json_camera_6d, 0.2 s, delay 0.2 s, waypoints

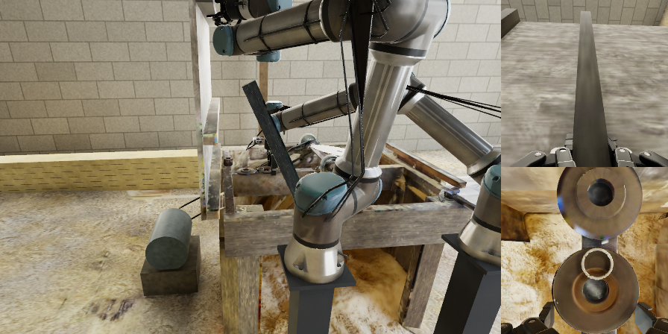R 100 22 1379, 1 93 37, -10 -36 93, 88. L -135 -536 1003, -72 -27 64, -2 93 37, 37. Camera 531, 0 -93 -37
{"right": {"position": [0.100, 0.022, 1.379], "rotation": [-0.995, 0.042, -0.089, -0.098, -0.365, 0.926], "gripper": 0.088}, "left": {"position": [-0.135, -0.536, 1.003], "rotation": [0.697, -0.256, 0.670, -0.019, 0.927, 0.374], "gripper": 0.037}}

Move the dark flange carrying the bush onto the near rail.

{"right": {"position": [0.101, 0.024, 1.381], "rotation": [-0.995, 0.042, -0.087, -0.097, -0.365, 0.926], "gripper": 0.088}, "left": {"position": [-0.135, -0.536, 1.003], "rotation": [0.700, -0.253, 0.667, -0.017, 0.929, 0.370], "gripper": 0.000}}
